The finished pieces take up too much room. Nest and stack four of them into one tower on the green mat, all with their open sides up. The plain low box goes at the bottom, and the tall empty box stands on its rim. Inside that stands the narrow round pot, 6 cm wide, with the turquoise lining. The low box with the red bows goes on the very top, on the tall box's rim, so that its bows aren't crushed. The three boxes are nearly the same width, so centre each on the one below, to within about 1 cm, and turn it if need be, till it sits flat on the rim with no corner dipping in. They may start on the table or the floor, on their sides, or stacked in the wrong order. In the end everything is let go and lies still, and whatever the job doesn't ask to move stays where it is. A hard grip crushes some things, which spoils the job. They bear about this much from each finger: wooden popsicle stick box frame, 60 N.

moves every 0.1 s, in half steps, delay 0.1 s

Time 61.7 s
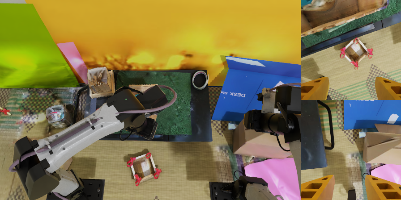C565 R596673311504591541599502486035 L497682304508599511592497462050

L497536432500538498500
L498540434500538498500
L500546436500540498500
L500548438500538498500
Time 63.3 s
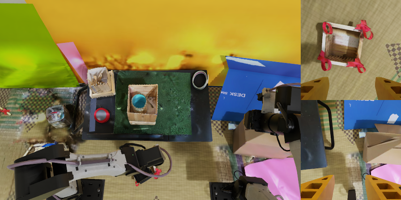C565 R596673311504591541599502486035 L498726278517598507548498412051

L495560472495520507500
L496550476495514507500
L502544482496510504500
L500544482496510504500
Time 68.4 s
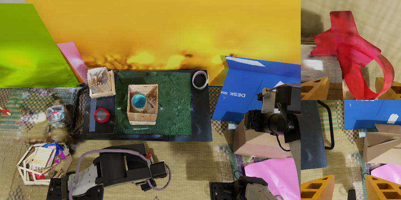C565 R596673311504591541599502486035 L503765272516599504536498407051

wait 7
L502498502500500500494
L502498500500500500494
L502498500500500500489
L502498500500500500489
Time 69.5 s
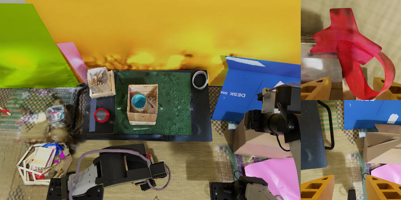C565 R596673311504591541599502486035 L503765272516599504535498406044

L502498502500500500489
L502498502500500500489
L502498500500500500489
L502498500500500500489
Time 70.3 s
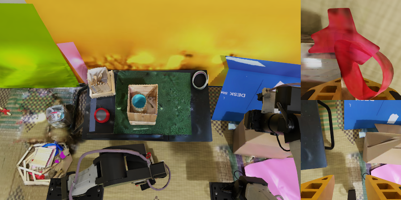C565 R596673311504591541599502486035 L503765272516599504535498406011

L502498500500498500494
L502498500500496500495
L502498500500496500495
L502498500498496500504
L517462508502496500500
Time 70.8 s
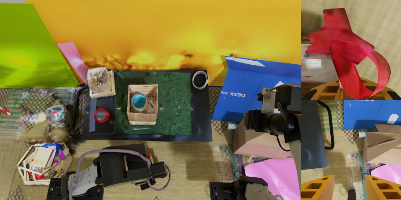C565 R596673311504591541599502486035 L503765273515599505534499406009

L532426517506494497500
L544386516507496493500
L564358516508498481500
L563346508508502479500
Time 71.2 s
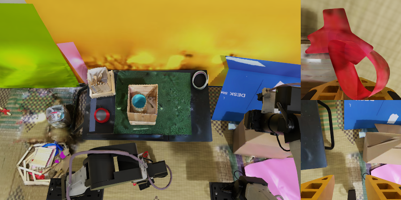C565 R596673311504591541599502486035 L501755272509600504534501406009

L556348497506506483500
L551352489505510485500
L555354489504510483500
L557352490504510483500
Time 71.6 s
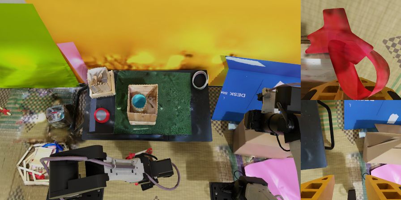C565 R596673311504591541599502486035 L504734270509599504531501405009

L556350493504510483500
L556344500506508481500
L557338506506506479500
L552334519508502479500
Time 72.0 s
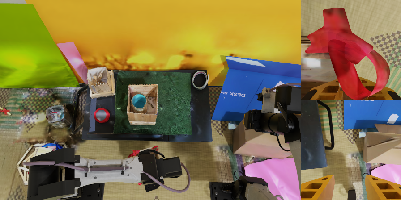C565 R596673311504591541599502486035 L508713269510599503527501404009

L549332529508498479500
L539336546510492479500
L531340565510486481500
L517352589512476483500
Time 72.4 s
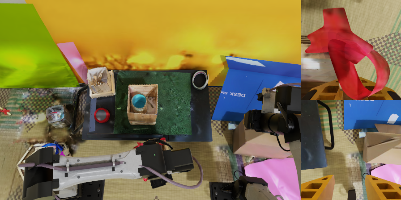C565 R596673311504591541599502486035 L513690272514599504527500404009

L512364603513472485500
L504400604511472489500
L500430599509474493500
L493446591510476497500
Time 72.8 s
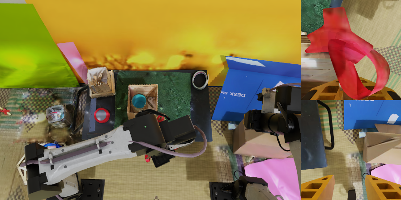C565 R596673311504591541599502486035 L514670286519598510541501409009

L497458569508482497500
L495462573510482495500
L490466579508478495500
L483466594508474497500
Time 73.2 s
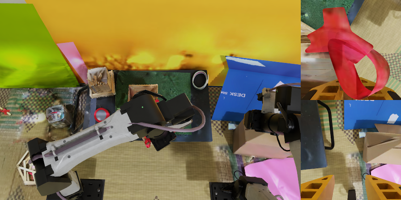C565 R596673311504591541599502486035 L513665297518597513551502414009

L487470574508480497500
L487478574508482497500
L484484578508480499500
L480488586508478499500
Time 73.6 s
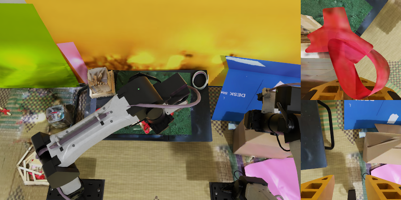C565 R596673311504591541599502486035 L511663308518597517560503420009

L481490576508480499500
L488500557506486499500
L492504545506490499500
L496508539508492497500
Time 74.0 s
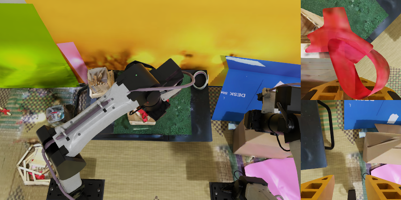C565 R596673311504591541599502486035 L509665318515597518567503426009

L493512535506492499500
L489516527502492502500
L486514523502494504500
L488516523502494502500
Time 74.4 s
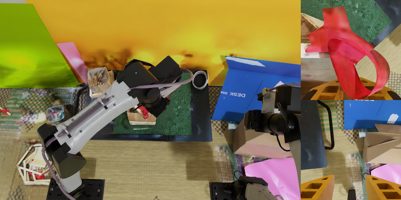C565 R596673311504591541599502486035 L510666321517596520569503428009

L488518523502494504500
L488516523502494504500
L490510519502494502500
L492508517502496502500
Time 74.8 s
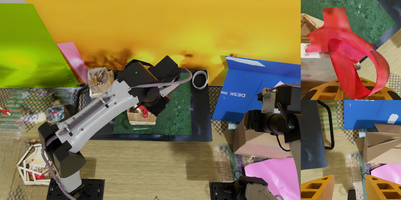C565 R596673311504591541599502486035 L509669323516596521570503429009

L491504515
L491502513
L491502513
L491502513
L491502513
L491502513
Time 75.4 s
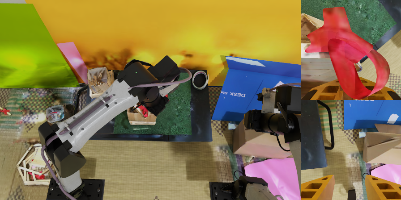C565 R596673311504591541599502486035 L509669324516596521570503429009

L493502511
L495502507
L498500504
hold
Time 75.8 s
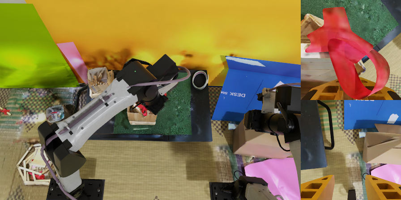C565 R596673311504591541599502486035 L508669325516596521571504430009

hold
L500496500506500501500
L500490496510504499500
L501486492514506499500
L499480488512506497500
L497474488512504497500
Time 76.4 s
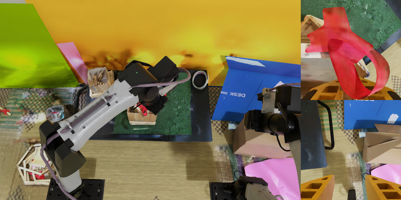C565 R596673311504591541599502486035 L508672326514596523571507430009

L497476486514506497500
L497480488512506497500
L497484486510504497500
L501486490508504495500
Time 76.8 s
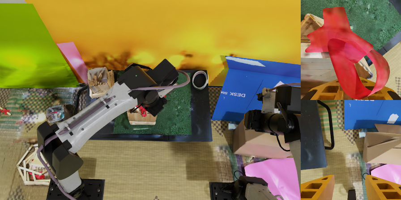C565 R596673311504591541599502486035 L507673326514596526570509429009

L501482488508504495500
L501476488508504495500
L501474488507502493500
L501478490506502495500
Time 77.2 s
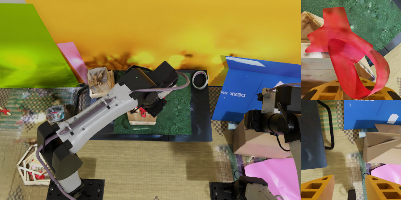C565 R596673311504591541599502486035 L507675326513596526570510429009

L499484492504502498500
L497490494502502498500
L495496494500502500500
L497500492498502502500
L497502494
L497502494
L497502494
L497502494
